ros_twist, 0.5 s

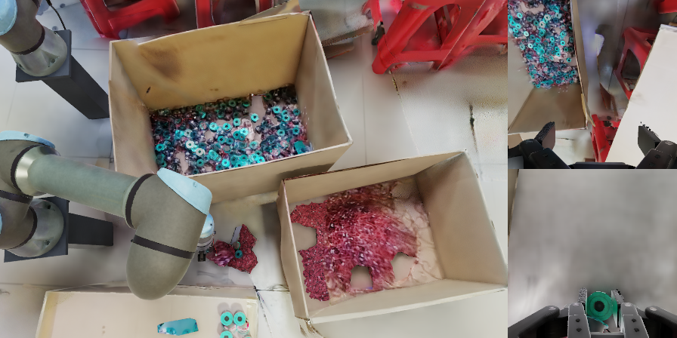R 382 -355 21, -15 -18 -97, 5 98 -19, 30. L 377 318 825, 49 -2 -87, 3 100 0, 88. Camera 571 -405 1304, 3 25 -97, 99 -12 0

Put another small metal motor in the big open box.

right_twist: {linear: {x: -0.015, y: 0.004, z: 0.028}, angular: {x: 0.00, y: 0.01, z: 0.00}}
right_gripper: {position: 0.000}
left_twist: {linear: {x: 0.000, y: 0.000, z: 0.000}, angular: {x: 0.00, y: 0.00, z: 0.00}}
left_gripper: {position: 0.088}
